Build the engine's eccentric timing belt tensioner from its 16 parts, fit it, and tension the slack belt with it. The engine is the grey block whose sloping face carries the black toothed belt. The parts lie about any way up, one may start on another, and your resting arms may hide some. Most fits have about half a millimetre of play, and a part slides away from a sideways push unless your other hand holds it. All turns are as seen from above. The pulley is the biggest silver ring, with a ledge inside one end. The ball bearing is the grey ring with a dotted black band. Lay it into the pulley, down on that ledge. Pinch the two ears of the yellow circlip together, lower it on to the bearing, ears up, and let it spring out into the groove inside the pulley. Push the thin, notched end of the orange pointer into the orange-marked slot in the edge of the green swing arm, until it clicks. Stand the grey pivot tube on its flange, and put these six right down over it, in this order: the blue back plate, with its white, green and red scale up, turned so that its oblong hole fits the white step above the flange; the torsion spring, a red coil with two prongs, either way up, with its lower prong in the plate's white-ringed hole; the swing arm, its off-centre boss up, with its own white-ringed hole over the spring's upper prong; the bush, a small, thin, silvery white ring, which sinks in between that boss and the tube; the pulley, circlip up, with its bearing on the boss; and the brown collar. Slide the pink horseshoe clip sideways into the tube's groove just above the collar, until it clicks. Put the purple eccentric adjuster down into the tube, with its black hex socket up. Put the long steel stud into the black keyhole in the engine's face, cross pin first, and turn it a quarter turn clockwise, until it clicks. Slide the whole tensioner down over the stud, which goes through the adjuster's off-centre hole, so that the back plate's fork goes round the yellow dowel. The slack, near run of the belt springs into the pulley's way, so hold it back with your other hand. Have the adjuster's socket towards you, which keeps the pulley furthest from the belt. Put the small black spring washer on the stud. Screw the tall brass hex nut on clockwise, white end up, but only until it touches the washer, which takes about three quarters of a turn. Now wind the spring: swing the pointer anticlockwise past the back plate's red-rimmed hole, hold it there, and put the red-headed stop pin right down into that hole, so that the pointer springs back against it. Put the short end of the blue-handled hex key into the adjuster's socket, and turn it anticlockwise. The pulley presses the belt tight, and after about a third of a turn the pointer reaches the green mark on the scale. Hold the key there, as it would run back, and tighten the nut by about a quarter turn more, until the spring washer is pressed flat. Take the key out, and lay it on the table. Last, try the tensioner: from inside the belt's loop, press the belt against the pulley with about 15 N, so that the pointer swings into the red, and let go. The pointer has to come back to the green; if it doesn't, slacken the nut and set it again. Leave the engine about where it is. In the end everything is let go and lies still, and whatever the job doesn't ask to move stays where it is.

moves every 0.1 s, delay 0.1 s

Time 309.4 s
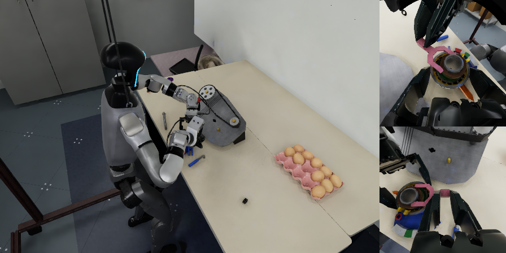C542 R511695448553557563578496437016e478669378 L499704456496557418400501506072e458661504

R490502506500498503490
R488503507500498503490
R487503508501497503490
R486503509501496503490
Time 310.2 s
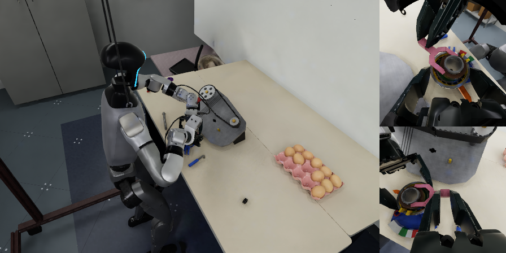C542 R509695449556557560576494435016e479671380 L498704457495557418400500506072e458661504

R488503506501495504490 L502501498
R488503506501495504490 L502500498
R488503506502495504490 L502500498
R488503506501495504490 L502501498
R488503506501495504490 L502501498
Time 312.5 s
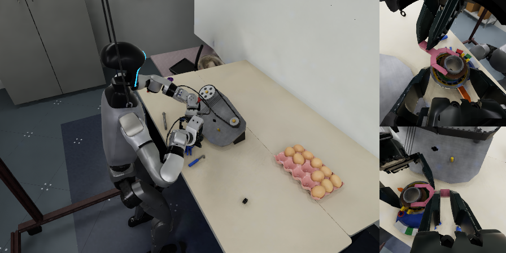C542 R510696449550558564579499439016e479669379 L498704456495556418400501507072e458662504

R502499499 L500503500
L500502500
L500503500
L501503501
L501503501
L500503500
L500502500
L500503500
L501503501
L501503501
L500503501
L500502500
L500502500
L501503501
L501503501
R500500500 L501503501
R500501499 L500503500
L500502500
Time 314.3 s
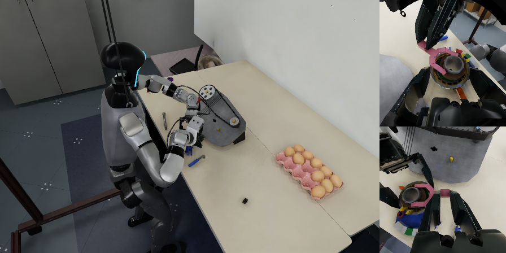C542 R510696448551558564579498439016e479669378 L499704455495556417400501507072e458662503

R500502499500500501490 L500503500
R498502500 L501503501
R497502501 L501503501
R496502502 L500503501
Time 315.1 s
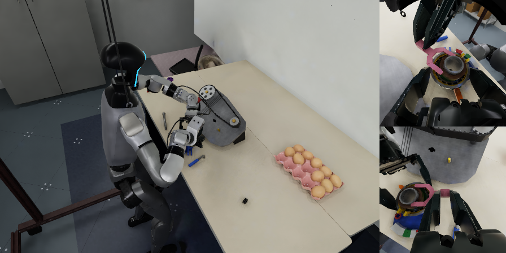C542 R511696448553558562578497437016e479669378 L498704455495556417400501507072e458662503

R491502505501498502490 L500503501
R491503506501498503490 L500503501
R490503506501497503490 L500503501
R490503506501497503490 L501503501
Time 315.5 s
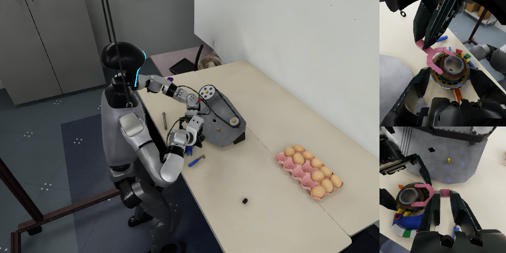C542 R511695448554558562577495437016e479669379 L499704455495556417400501507072e458662503

R490503506501497503490 L501503501
R490503506501497503490 L501503501
R490503506501497504490 L500503501
R490503506502497504490 L500503501
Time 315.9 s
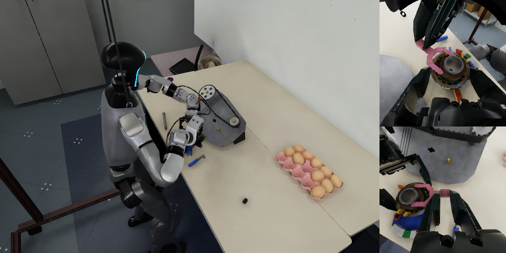C542 R511695448555557561577495436016e479669379 L499704455495556417400501507072e458662503

R490503506502497504490 L500502501
R490503506502497504490 L500503501
R490503506502497504490 L500503501
R490503506502497504490 L501503501
R490503506502497504490 L501503501
R491503506502497504490 L501503501
R491503506502497504490 L500503501
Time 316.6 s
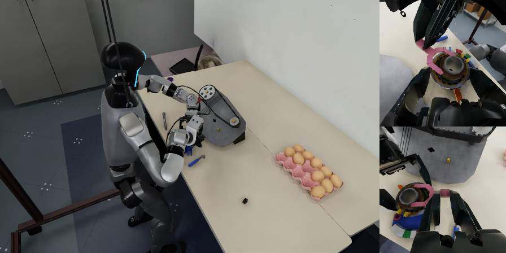C542 R511695448555558561577495436016e479669379 L499704455495556417400501507072e458662503

R491503506502497504490 L500503501
R491503505502497504490 L500503501
R491503505501497503490 L501503501
R492503505501497503490 L500503500
R492503505501497503490 L500503500
R492503505501497503490 L501503500
R492503505501497503490 L501503501
R492503505501497503490 L501503501
R492503505501497503490 L500502500
R492503505501497503490 L500503500
R492503505501497503490 L501503501
R492503505501497503490 L501503501
R493503504501497503490 L501503501
R493502503501497503490 L501503500
R494502502501497503490 L500503500
R495502501501497503490 L500503500
R497502499 L500503500
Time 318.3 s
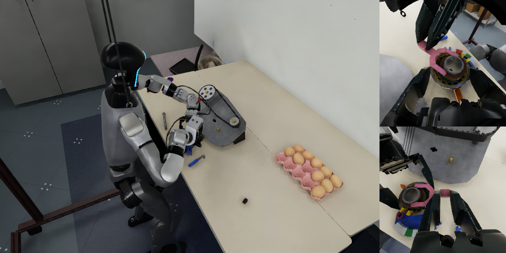C542 R509696449552558563579497438016e479669379 L498704455495556417400501507072e458662503

R501501497 L501503501
R501500497 L501503501
R501501497 L501503501
R501501497 L501503501
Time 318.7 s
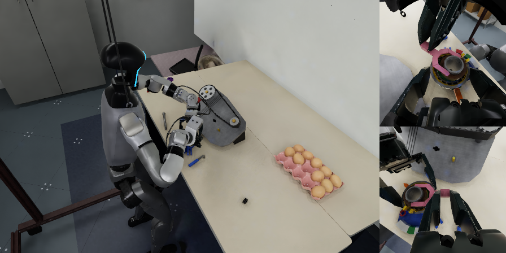C542 R509696449550558564580499439016e478669378 L498704455495556417400501507072e458662503

R501500498 L501503501
R501501498 L500503501
R501501498 L500503501
R501500498 L500503501
R501501498 L501503501
R501501498 L501503501
R501501498 L501503501
R501501498 L500503501
R501500498 L500502501
L500502501
R501501498 L501503501
L501503501
L501503502
L500503501
R499501500 L500502501
R497501501 L500503501
R496501502 L501503501
R494500503 L501503502
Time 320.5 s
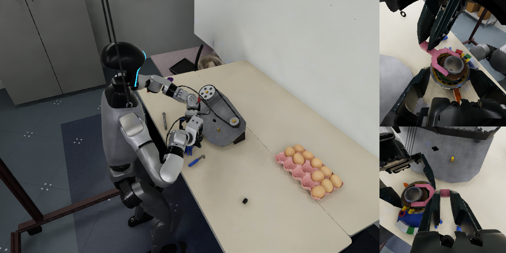C542 R509696449551558564579499438016e478669378 L498704455495556417400501507072e458662503

R494500504 L501503502
R493501505 L500503501
R492501506 L500503501
R491501507 L500503501
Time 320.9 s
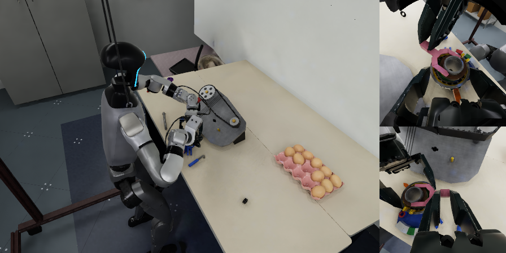C542 R509696449552558562578497437016e479670379 L498704455495556417400501507072e458662503

R489501507 L501503501
R488501508501498502490 L501503501
R490501507501498502490 L501503501
R493501505 L500503500
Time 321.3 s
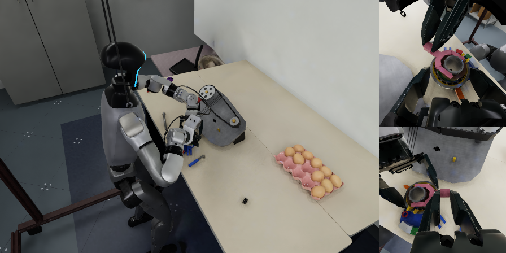C542 R507696450552558562578497437016e479671380 L498704455495556417400501507072e458662503

R495500503 L500502500
R496500503 L500503500
R496500503 L501503501
R496500503 L501503501
R496500503 L500503501
R496500503 L500503500
R496500503 L500503500
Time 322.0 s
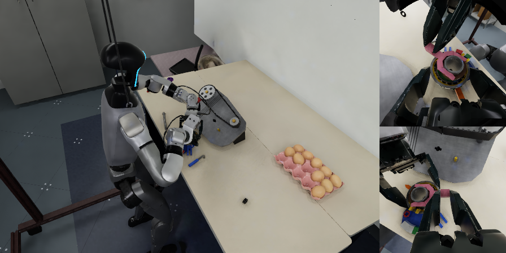C542 R507696450552558562578497437016e479671381 L498704455495556417400501507072e458662503

R496500503 L501503501
R496500502 L501503501
R497501502 L501503501
R497500502 L500503500
R497500502 L500502500
R497500502 L500502500
R497500502 L501503501
R497500502 L501503501
R497500502 L501503501
R497500502 L500503500
R498500501 L500503500
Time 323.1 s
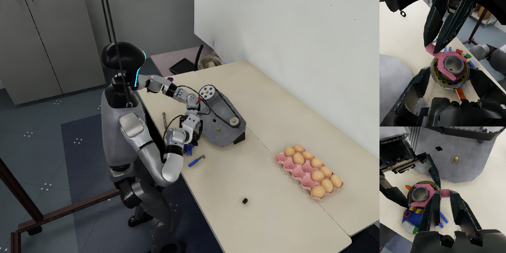C542 R506696451552559563578498438016e479671381 L498704455495556417400501507072e458662503

L501502500
L501503501
L501503501
L501502500
R498500501 L500503500
R497500502 L501503500
R496500503 L501503501
R495500504 L501503501
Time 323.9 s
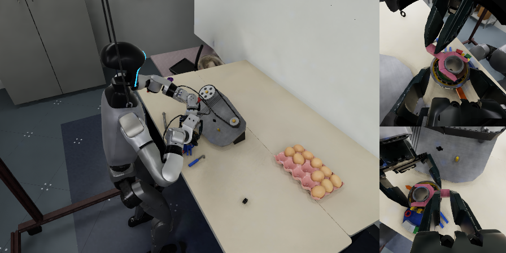C542 R506696451552558562578497438016e479671381 L498704455494556417400501507072e458662503

R495500504 L501502500
R495501504 L501503500
R496501503 L501503500
R496501503 L501503500
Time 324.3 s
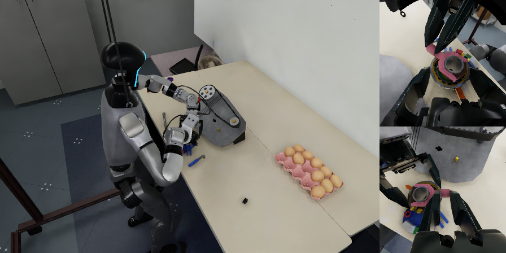C542 R506696451553558561577496437016e479672381 L498704455494556417400501507072e458662503

R495501504501498501490 L501503500
R495501504501498502490 L501503501
R496501504 L501503500
R496501503 L501503500
R496501503 L501503500
R495501504501498502490 L501503500
R495501504501498502490 L501503500
R495501504501498502490 L501503500
R495501504 L501503500
R496501503 L501503500
R496501503 L501503500
R496501503502498502490 L501503500
R497501503502498503490 L501503500
R498502502503498503490 L501503500
R499502501503499503490 L501503500
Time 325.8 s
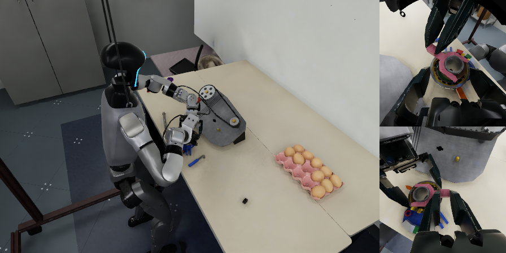C542 R506696451552559563578497438016e479671381 L498704455494556417400501508072e458662503

R500502500503499503490 L501503501
R500502500502499503490 L502503501
L502503501
L502503501
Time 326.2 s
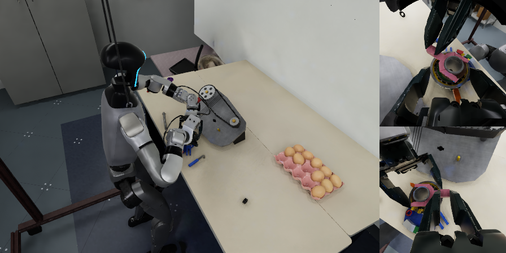C542 R506696451549558565579501439016e478671380 L498704455494556417400501508072e458662503

R499501501 L501503501
R498501501 L502503501
R497501502 L502503501
R497501502 L502503502
R497501502 L501502501
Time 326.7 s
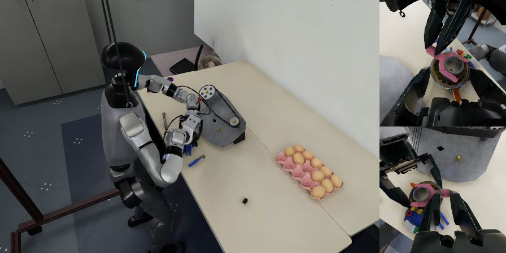C542 R506696451550558565579501438016e478671380 L498704455494556417400501508072e458662503

R497501502 L501503501
R497501502 L502503501
R497501502 L502503502
R497501502 L502503502
R497501502 L502503501
R497501502 L501503501
R497501502 L502503501
R497501502 L502502501
R497501502 L501503501
R497501502 L501503501
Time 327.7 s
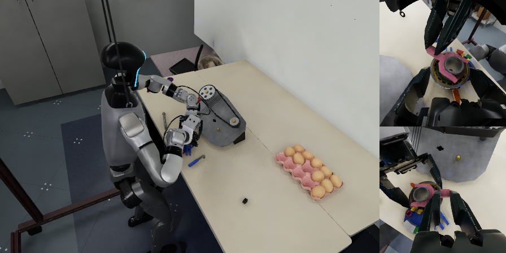C542 R506696451550558564578501438016e478671380 L498704455494556417400501508072e458662503

R497501502 L502503501
R497501502 L502503502
R497501502 L502503501
R497501502 L502502501
R496501502 L501503501
R495501503500499500490 L501503501
R495500504 L502503501
R494500504499499500490 L502503502
R494501504 L502503501
R494501504 L502503501
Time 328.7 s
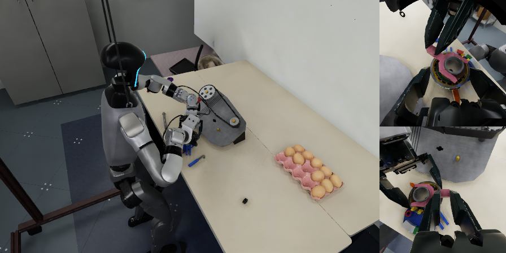C542 R506696451552558563577499437016e479672381 L498704455494556417400501508072e458662503

R494501504 L502503501
R495501504 L502503500
R495501504 L502502500
R495501504 L502503500
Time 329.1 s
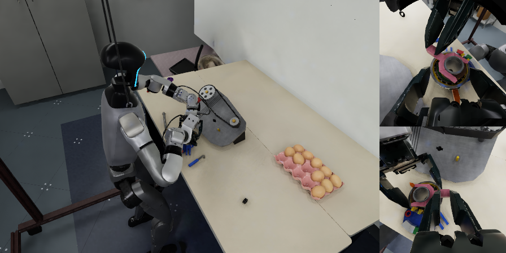C542 R506696451552558562577498437016e479672381 L498704455494556417400501508072e458662504

R495501504 L502503501
R495501504 L502503501
R495501504 L502503500
R495501504 L502503501
R495501504 L502503501
R495501504 L502503500
R495501504 L502503500
R495501504 L502503500
R495501504 L502503500
R499500500 L501501500
R504499497 L500499501
R503499498
R503499498
R504499498 L502500501
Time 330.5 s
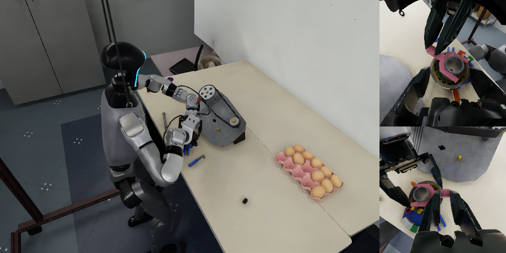C542 R505696451548559565580501439016e479671380 L498704455494556418400500507072e458662504

R504499498 L502500502
R504499498 L502500502
R504499498 L502500501
R504499498 L502500501
R504499498 L502500501
R504499498 L502500501
R504499498 L502500501
R504499498 L502500501
R503499498 L502500501
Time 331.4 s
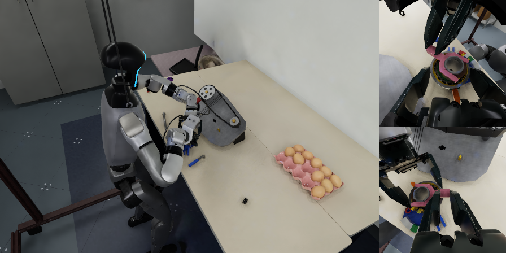C542 R505696451548559565580501440016e479671380 L497704455494556418400500507072e457661504

R503499498 L502500501
R503499498 L502500501
R503499498 L502500501
R503499498500501498514 L502500502500498499514
R503499499500501498512 L502500501500498499510
R504499498499501498509 L502499501500499499508
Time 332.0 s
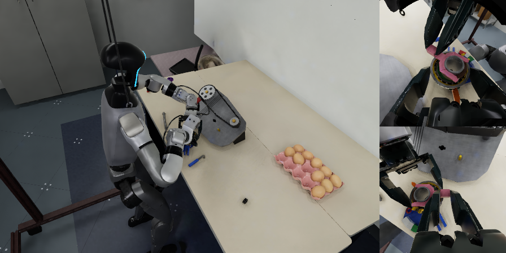C542 R505696452547559566580503440022e478671380 L497706456495557418400499506076e457662504

R505500496498502498500 L504493498499501497500
R505500496498502498500 L504493498499501496500
R506500496498502498500 L505492498499501496500
R506500497498502498500 L504492498499501496500
R506500496498502498500 L504492499499501497500
R506500496498502498500 L504492499499501497500
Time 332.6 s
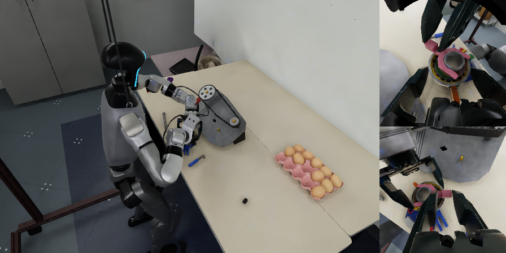C542 R504696452547558566580503440027e478671380 L497707456495558418400498504081e457662504

R505500496498502498500 L505493499499501497500
R505501496498502498500 L505493499499501496500
R505500496498502498500 L505493498499501496500
R505500496498502497500 L504492497498501496500
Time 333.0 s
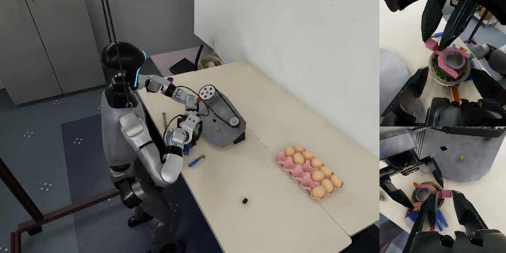C542 R504696452547558566580504440027e478671380 L497707456495558419400497504081e457662504

R505500496498502498500 L504492498498501496500
R505500496498502498500 L504492498498501496500
R505501496498502498500 L504492498499501497500
R505501496498502498500 L504492498499501497500
R506500496498502498500 L504493498499501497500
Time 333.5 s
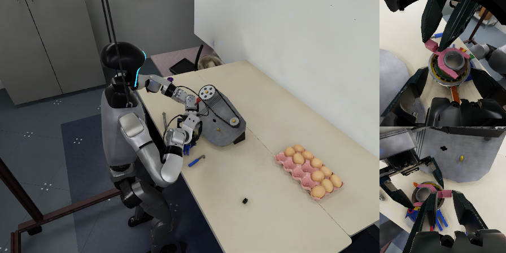C542 R504696452547558566580504440027e478671380 L497707456495558419400497504081e457662504

R505501496498502498500 L504492498499502496500
R506500496498502497500 L505492498499501496500
R505492493498502497500 L505482498499501496500
R503484490498502498500 L505472498499501496500
R505479479498500499509 L504462498498501497500
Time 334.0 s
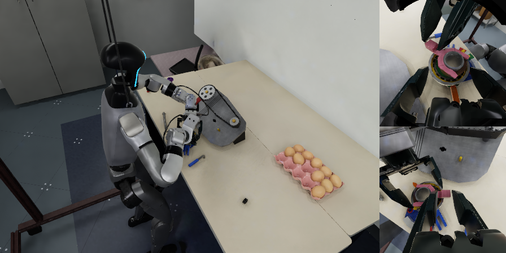C542 R505694451547559566580503440027e478669379 L497705457495559419400498505081e457661505

R508478471499498499509 L504456496496501497500
R514483457499495499505 L502451501490497497475
R519484450500493499500 L500448506485493497475
R528485444499492495500 L497457523484483495487
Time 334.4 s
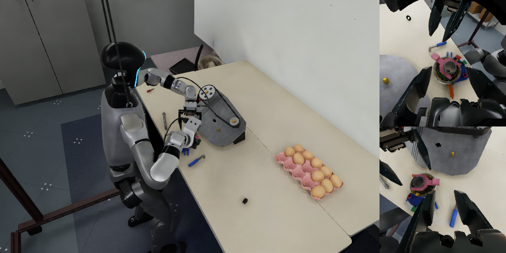C542 R504691438540563566583507444035e472658370 L497693459498556417400498501063e454655509

R533481445500491492500 L494468535486476494500
R532484449499492492500 L492478543489471493500
R528489452497494494500 L493481542491470491500
R521494461496496496500 L494483545492469490500
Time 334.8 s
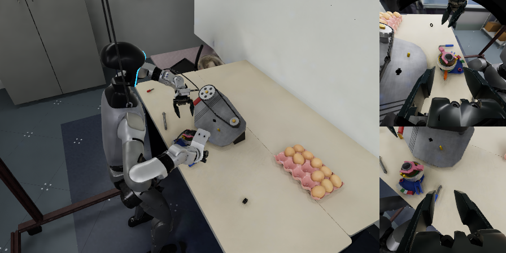C542 R512688419531561573590506456035e461652364 L493688477532545417407497463057e435651518

R517497468496498497500 L495483547493469490500e455489503
R512499479497500497500 L497482549494469490500
R509499487497502497500 L498481551495468489500
R506500493498503498500 L499480553496467489500
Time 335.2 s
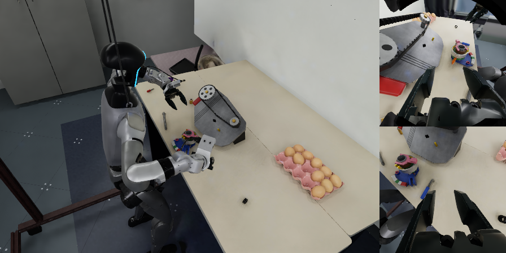C542 R514687413529562573591505459035e460651363 L489688493560540431426497433057e421647519

R506500494498503498500 L497483554495467490500
R505500494498503499500 L496485556496466492500
R505500494498502499500 L494488558497465495500
R506500494498503498500 L492489560499465498500
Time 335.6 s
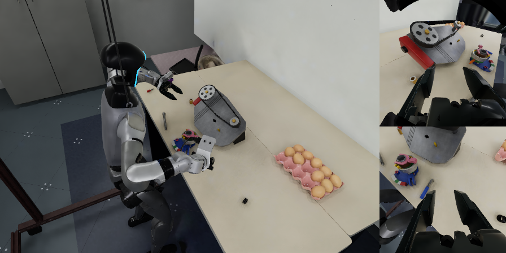C542 R514687413530561573591504459035e460651363 L486686512585534460459496409057e414641518

R506501494498503498500 L491490560500465500500
R506500494498503498500 L490491559500465502500
R506501495497502498500 L489493559500465504500
R506501494497503499500 L487495560500465505500
